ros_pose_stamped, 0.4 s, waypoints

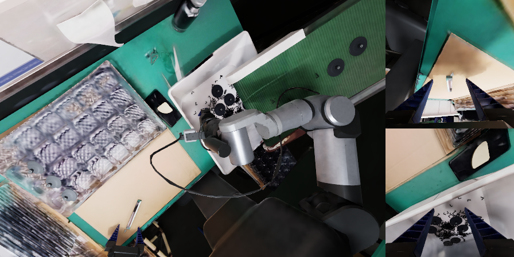R 306 -157 102, -1 -1 -100, 91 -42 0, 76. L 113 359 17, 22 -38 -90, 86 51 0, 85. Camera 540 26 753, -32 -21 -93, -54 -76 36
right_pose: {position: {x: 0.3064, y: -0.1575, z: 0.1023}, orientation: {x: 0.843, y: 0.538, z: -0.005, w: 0.002}}
right_gripper: {position: 0.0757}
left_pose: {position: {x: 0.1134, y: 0.3589, z: 0.0168}, orientation: {x: 0.482, y: 0.846, z: -0.112, w: 0.197}}
left_gripper: {position: 0.0853}

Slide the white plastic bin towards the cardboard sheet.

right_pose: {position: {x: 0.2582, y: -0.2083, z: 0.0827}, orientation: {x: 0.899, y: 0.432, z: -0.069, w: 0.017}}
right_gripper: {position: 0.0768}
left_pose: {position: {x: 0.1132, y: 0.3588, z: 0.0167}, orientation: {x: 0.482, y: 0.846, z: -0.113, w: 0.197}}
left_gripper: {position: 0.0857}
